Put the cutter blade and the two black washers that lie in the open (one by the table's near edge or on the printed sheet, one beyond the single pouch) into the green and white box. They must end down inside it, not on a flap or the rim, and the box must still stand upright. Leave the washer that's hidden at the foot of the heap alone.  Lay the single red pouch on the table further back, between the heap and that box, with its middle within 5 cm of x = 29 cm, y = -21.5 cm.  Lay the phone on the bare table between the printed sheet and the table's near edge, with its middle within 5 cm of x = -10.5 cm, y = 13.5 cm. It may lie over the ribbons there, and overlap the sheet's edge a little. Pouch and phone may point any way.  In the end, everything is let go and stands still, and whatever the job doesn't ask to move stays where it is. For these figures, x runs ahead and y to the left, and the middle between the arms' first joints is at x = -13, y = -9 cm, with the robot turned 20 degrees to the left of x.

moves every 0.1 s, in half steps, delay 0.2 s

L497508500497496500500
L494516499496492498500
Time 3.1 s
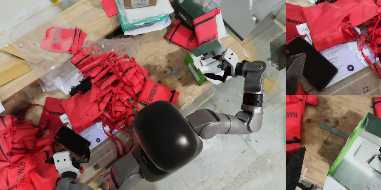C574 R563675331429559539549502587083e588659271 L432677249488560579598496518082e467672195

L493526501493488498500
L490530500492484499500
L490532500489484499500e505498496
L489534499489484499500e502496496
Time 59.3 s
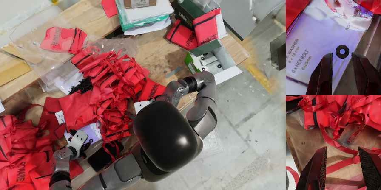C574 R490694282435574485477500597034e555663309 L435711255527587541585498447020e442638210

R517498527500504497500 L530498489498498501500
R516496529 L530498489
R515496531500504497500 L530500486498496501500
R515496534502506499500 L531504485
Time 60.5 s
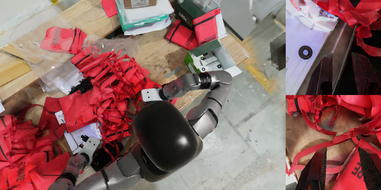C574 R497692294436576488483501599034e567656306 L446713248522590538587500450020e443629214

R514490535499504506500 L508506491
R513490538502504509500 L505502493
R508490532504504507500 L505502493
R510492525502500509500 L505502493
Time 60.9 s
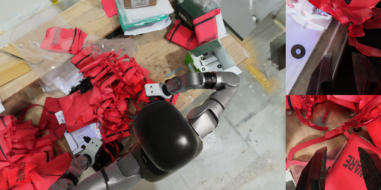C574 R499690299434574488484502599034e572653303 L447714247521590538587500451020e443629214

R515496519502498509500 L503502495
R517496517503496510500 L502502496
R514496514505494512500
R513496510503494510500
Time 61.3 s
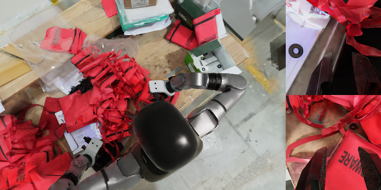C574 R502690301431571486483503599034e576651300 L447714247522590538587500451020e443629214

R514498507504494507500
R511498507504494507500
R511498507502496506500
R511500507504496505500
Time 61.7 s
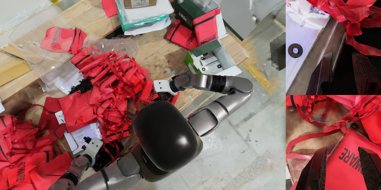C574 R504690300428567483479502598034e579649296 L447714247522590538587499451020e443629214

R509502505503496503500
R510502502
R510504502501498502500
R511504501501496502500
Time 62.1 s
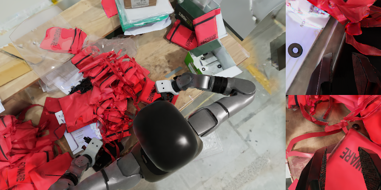C574 R506691300426565481476502597034e581648295 L447714247522590537587499451020e443629214

R510504502
R510504502501498502500
R510504502501498502500
R510504502501496502500
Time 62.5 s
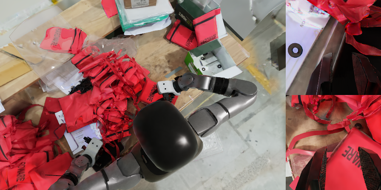C574 R507691299426564479474501597034e582648293 L447714247522590537587499451020e443629214

R510504502
R511504501500498503500
R510504500500498503500
R508502501e503490497
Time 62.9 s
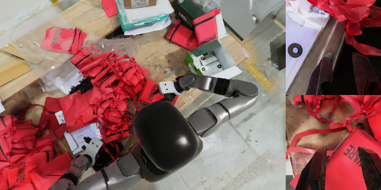C574 R508692299426563477471501596034e582648292 L447714247522590537587499451020e443629214

R505502503e500488500
R505504503
R504504502
R504504502
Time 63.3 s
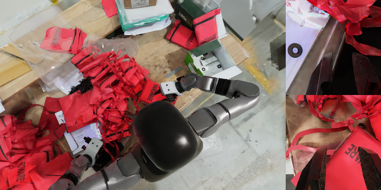C574 R509692298425562476470500595034e583647292 L447714247522590537587499451020e443629214

R504504502
R504502502
R504502502
hold
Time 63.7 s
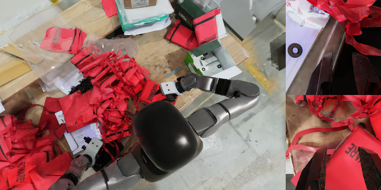C574 R509692298425562476470501595034e583647292 L447714247522590537587499451020e443629214

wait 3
L501500502
L502500506
L504500507
L506498511
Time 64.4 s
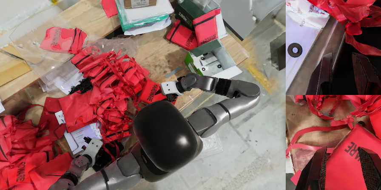C574 R509692299425562477471500596034e583646292 L447714246521590537587499451020e443629214

L505498512
L505498512
L503498513
L503498513501498502500
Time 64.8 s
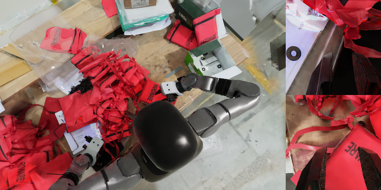C574 R510692299425562477471500596034e583646292 L448714247522591537587499451020e443630214

L503498513
L505498512
L503498513
L504498515502498499500
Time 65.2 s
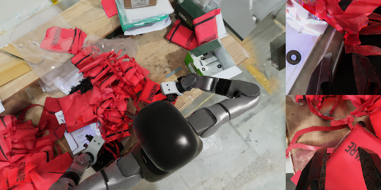C574 R510692299425562477471500596034e583646292 L449715248521591536587499451020e443630214

L504498515
L504496515
L504496515503498500500
L506496516
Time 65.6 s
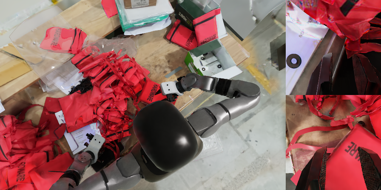C574 R509692299425562477471500596034e583646292 L449715250521591536588499452020e443631213

L504496515
L504496515
L504496515
L506496516504498499500
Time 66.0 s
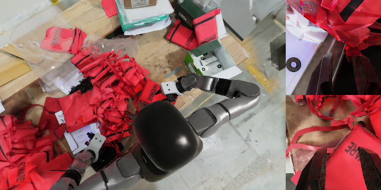C574 R509692299425562477471500596034e583646292 L450715251521591536588499452020e443631213

L507496518
L507496518
L507496518
L507494518503498500500
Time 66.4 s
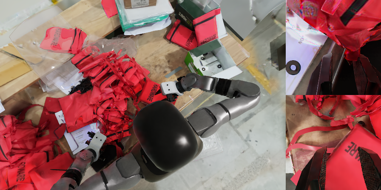C574 R509692299425562477471500596034e583646292 L451715252520591536588499453020e443632212

L505494519
L506494521
L505494522
L506494521
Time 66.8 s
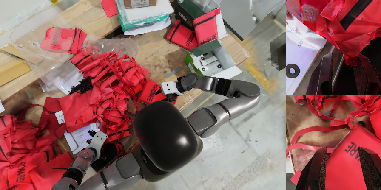C574 R509692299425562477471500596034e583646292 L451715253520591535589499454020e443634211

L506494521
L508494522
L505494519
L504492517
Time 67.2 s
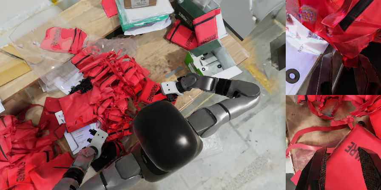C574 R509692299425562477471500596034e583646292 L452716254520591536589498455020e443635211

L504492517
L506494521
L506494521
L509492521506502498500
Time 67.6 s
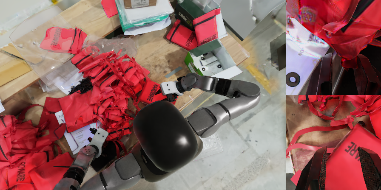C574 R509692299425562477471500596034e583646292 L452716255520591535589498455020e443637210

L506492521506502501500
L508492522507502499500
L508492522507502499500
L509492524507502499500
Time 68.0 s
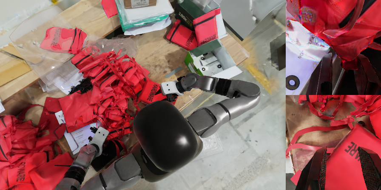C574 R509692299425562477471500596034e583646292 L453716256520592535590498456020e443639210

L509490524507502499500
L509490524507502499500
L509490524507502499500
L509492524507502499500
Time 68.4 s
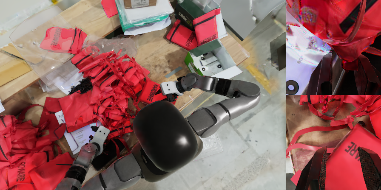C574 R509692299425562477471500596034e583646292 L453716257520592535590498456020e442641209

L509490524507502499500
L508490522507502499500
L509490521507504499500
L509490524507504499500
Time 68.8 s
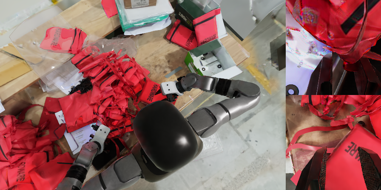C574 R509692299425562477471500596034e583646292 L454716259519592535590497456021e442643209

L510490525507504499500
L509492524507502499500
L509492521507502499500
L508492519507502499500
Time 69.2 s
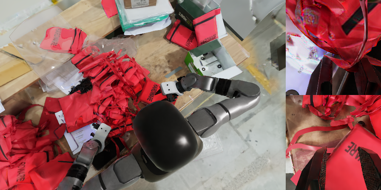C574 R509692299425562477471500596034e583646292 L455716260520592535590497456021e442644209

L509490521508502501500
L509490524508502501500
L510490525507502499500
L510490525507502499500
